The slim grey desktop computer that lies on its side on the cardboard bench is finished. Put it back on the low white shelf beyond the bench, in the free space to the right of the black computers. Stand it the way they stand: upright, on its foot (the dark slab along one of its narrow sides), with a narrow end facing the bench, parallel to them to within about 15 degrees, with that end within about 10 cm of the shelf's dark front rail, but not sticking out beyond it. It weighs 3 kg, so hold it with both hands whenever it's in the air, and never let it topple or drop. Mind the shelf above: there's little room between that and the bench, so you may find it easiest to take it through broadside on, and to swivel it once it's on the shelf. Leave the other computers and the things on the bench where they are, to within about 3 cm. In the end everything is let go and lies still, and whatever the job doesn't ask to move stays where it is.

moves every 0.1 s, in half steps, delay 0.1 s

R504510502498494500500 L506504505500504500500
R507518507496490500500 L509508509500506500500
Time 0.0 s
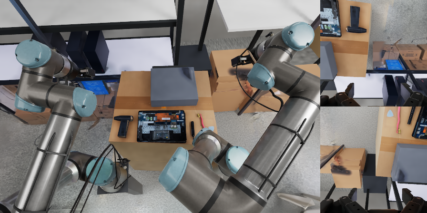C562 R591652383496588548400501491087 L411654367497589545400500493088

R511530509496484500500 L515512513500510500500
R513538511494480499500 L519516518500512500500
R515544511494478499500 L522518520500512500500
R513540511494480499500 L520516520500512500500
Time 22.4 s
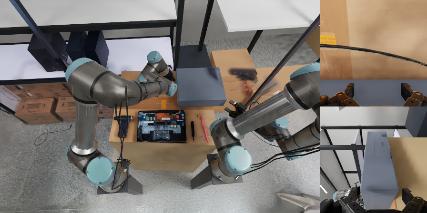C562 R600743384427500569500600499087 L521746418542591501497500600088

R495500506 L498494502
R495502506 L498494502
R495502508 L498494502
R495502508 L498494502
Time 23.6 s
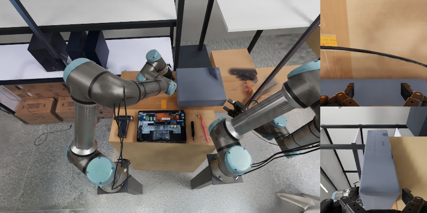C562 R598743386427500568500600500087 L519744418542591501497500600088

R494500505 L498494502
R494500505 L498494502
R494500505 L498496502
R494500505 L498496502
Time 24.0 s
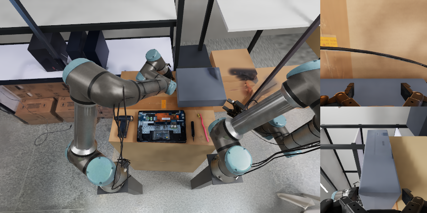C562 R598743387427500568500600500087 L519744419542591501497500600088

R493500507 L498496502
R493500507 L498496502
R495500508 L498494502
R495500506 L498494502
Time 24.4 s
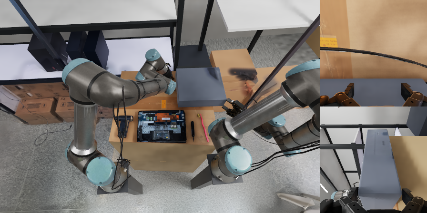C562 R597743388427500568500600500087 L519743419542591501497500600088

R494500505 L498494502
R494500505 L498494502
R494500505 L498494502
R494500505 L498496502
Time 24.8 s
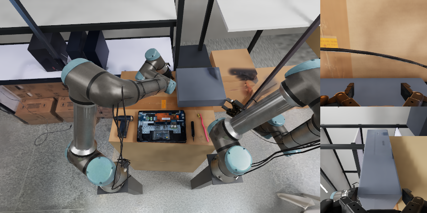C562 R596743388427500568500600500087 L518743419542591501497500600088

R494500505 L498496502
R494500505 L498496502
R494500505 L498496502
R491500507 L498494502
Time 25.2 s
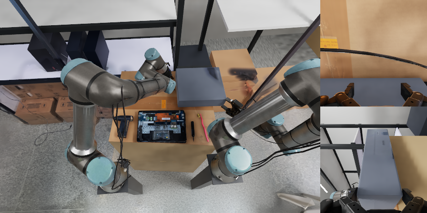C562 R596743389427500568500600500087 L518742419542591501497500600088

R491500507 L498494502
R491500507 L498494502
R494500505 L498494500
R494500505 L498496500
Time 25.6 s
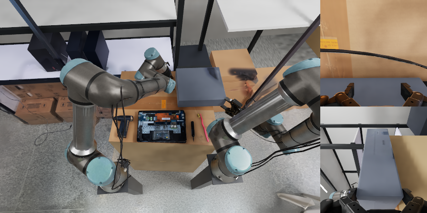C562 R595743390427500568500600500087 L517742419542591501497500600088

R494498505 L498496500
R494498505 L498496502
R494498505 L498496502
R494500505 L498496502
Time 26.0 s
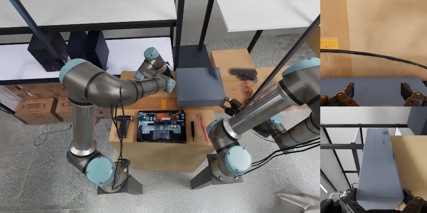C562 R594743390427500568500600500087 L517741419542591501497500600088

R492500505 L498494502
R492500505 L498494502
R500500500 L500500500
R500500500 L500500500
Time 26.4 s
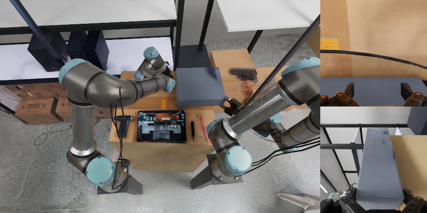C562 R593743391427500568500600500087 L517740419542591501497500600088

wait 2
R498500502
R495500506
R493500507
R491500509
R491500509
R491500509
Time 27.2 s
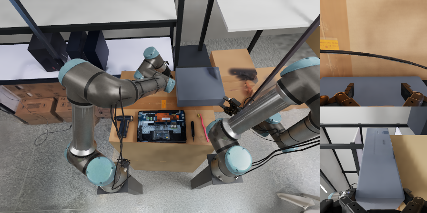C562 R593743392427500568500600500087 L517740420542591501497500600088

R491502509
R491502507
R491502507
R493502507
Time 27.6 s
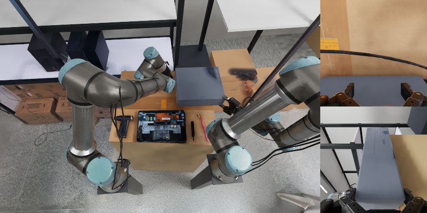C562 R592744393427500568500600500087 L517740420542591501497500600088

R493500507
R493500507
R493500507
R495500506
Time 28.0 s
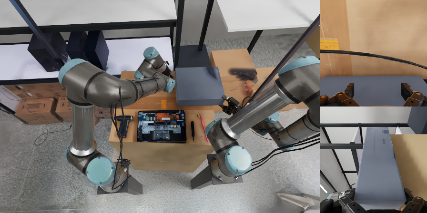C562 R591744393427500568500600500087 L517740420542591501497500600088

R495500506
R495502506
R493502507
R495502506
